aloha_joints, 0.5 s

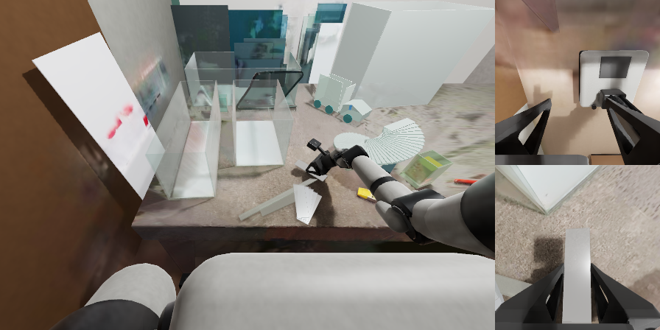R joints -24 18 -10 -60 -13 23 -50, 639 -224 15, 40 42 -81, 72 -69 0, 42. L joints 57 29 10 -124 10 58 -4, 138 257 -175, 9 0 -100, 0 -100 0, 89. Torso joints 678. Base. Camera 62 60 630, 70 0 -72, 0 -100 0
[0.991, 0.499, 0.179, -2.164, 0.176, 1.007, -0.068, 0.99, -0.411, 0.314, -0.181, -1.048, -0.226, 0.409, -0.875, 0.47, 0.678, 0.000, 0.000, 0.000]

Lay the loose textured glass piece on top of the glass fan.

[0.991, 0.499, 0.179, -2.164, 0.176, 1.007, -0.068, 1.00, -0.408, 0.328, -0.193, -1.063, -0.206, 0.417, -0.875, 0.00, 0.678, 0.000, 0.000, 0.000]
